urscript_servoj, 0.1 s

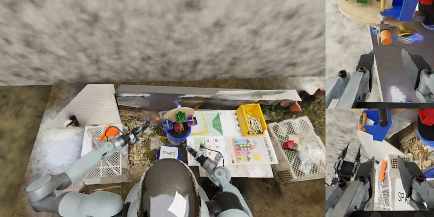R joints 84 -57 -152 118 90 -25 -11, 354 -97 176, 69 69 -22, 4 -34 -94, 29. L joints 31 -22 39 -101 40 -13 -25, 470 112 207, 60 -79 -14, -8 11 -99, 35. Camera 59 8 1267, 44 1 -90, -1 -100 -2
servoj([1.4653, -0.9882, -2.6580, 2.0616, 1.5654, -0.4340, -0.1979]) # right
rq_move(174) # right
servoj([0.5401, -0.3888, 0.6804, -1.7604, 0.6921, -0.2288, -0.4378]) # left
rq_move(158) # left

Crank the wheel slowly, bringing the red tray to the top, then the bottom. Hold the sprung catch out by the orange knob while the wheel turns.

servoj([1.4697, -0.9887, -2.6568, 2.0606, 1.5627, -0.4299, -0.2005]) # right
rq_move(172) # right
servoj([0.5421, -0.3871, 0.6814, -1.7600, 0.6920, -0.2320, -0.4406]) # left
rq_move(156) # left
